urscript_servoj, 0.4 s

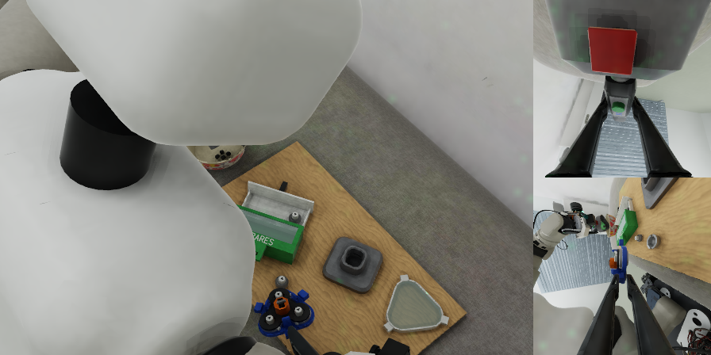R joints 6 -36 25 -9 93 15 40, 141 -76 97, 21 92 -33, 0 -34 -94, 7. L joints -83 47 -118 12 -49 -19 69, 251 314 104, 1 63 -78, -98 -14 -13, 31. Camera -46 -261 819, 34 44 -83, 79 -61 0
servoj([0.0980, -0.6321, 0.4383, -0.1501, 1.6214, 0.2636, 0.7032]) # right
rq_move(215) # right
servoj([-1.4566, 0.8156, -2.0647, 0.2075, -0.8522, -0.3262, 1.2119]) # left
rq_move(81) # left

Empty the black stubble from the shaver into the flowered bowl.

rq_move(255) # right
servoj([-1.4827, 0.6855, -2.1408, 0.2524, -0.9293, -0.2748, 1.3699]) # left
rq_move(254) # left
